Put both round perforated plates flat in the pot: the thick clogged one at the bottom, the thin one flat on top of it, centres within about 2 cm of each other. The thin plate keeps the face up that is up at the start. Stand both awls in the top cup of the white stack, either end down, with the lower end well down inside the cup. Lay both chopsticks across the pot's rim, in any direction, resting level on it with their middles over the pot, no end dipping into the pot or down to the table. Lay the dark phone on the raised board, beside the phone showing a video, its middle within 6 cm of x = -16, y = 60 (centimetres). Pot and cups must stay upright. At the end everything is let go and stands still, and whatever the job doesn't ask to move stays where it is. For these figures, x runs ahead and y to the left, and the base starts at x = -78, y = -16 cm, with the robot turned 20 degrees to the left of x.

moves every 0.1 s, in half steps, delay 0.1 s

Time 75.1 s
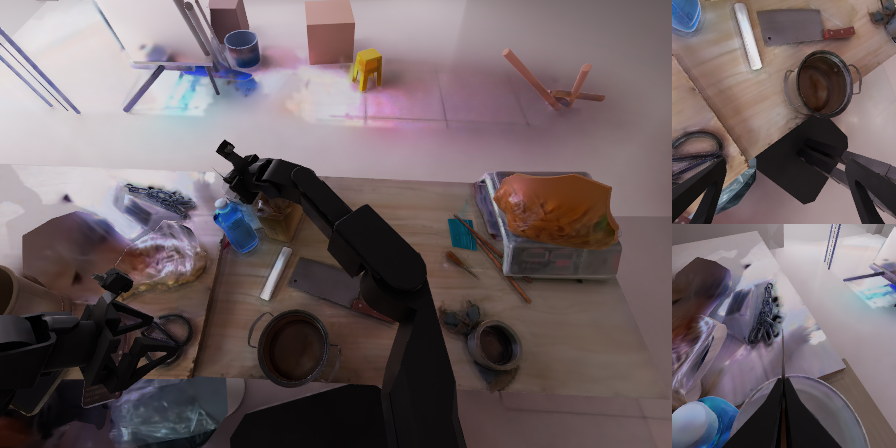C561 R434637356416545532536501593001e529608288 L431622265550584519577466446092e352596201

hold
R500500500502500500519
R500500500502500500519
R500500498500500500515
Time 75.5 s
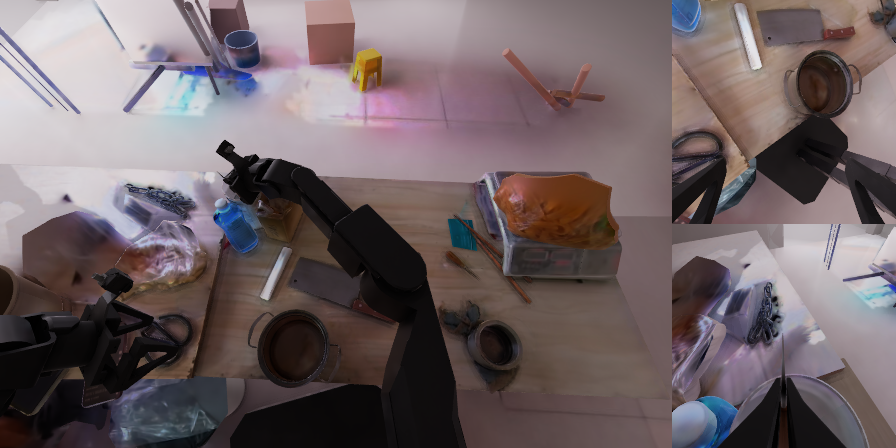C561 R434637356417545532536500593011e529609288 L431622265550584519577466446092e352596201

hold
R519476490
R541454483
R572428476500498502500
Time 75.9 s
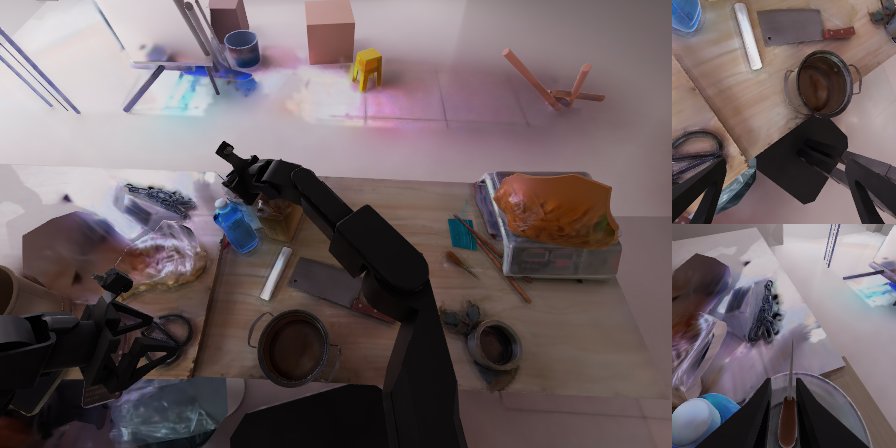C561 R436637355417546532536500593019e532608288 L431622265550584519577466446092e352596201

R583412473499500504500
R578420474500500502500
R569438471500498498500
R538466478
